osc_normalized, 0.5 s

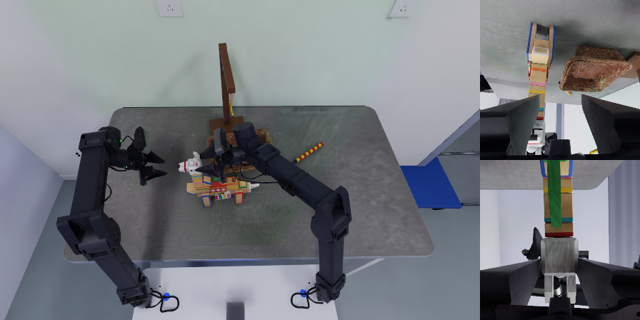R 351 111 272, -7 96 -26, -100 -7 3, 41. L 367 238 231, 18 -71 -68, 96 27 -2, 46. Camera -92 -8 955, 56 -2 -83, -3 -100 1

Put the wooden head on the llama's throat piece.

[-0.002, 0.000, -0.022, 0.000, 0.000, 0.000, 1.00, 0.000, 0.000, 0.000, 0.000, 0.000, 0.000, -0.06]
